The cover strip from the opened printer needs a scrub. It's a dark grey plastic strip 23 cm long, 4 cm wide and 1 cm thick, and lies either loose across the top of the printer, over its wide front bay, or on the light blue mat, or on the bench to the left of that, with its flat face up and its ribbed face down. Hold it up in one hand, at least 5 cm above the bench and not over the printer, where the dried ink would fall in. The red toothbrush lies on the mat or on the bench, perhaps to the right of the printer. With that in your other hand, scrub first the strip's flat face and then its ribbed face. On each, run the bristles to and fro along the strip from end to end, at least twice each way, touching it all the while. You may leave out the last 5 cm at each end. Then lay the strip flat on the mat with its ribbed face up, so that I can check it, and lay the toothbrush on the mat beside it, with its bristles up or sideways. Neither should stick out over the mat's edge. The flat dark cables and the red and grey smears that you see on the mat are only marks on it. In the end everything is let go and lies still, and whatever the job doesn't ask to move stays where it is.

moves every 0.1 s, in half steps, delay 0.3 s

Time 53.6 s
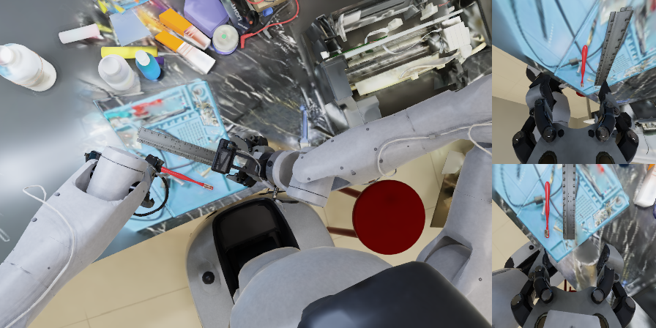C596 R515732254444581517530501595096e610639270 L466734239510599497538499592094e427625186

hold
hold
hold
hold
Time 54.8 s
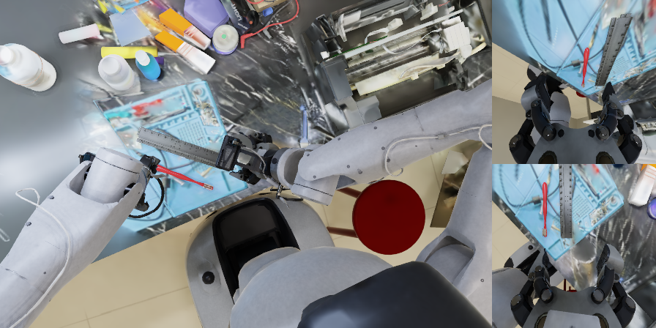C596 R516732255444581518531500595096e612637269 L466734239510599496538500593096e427624185

done
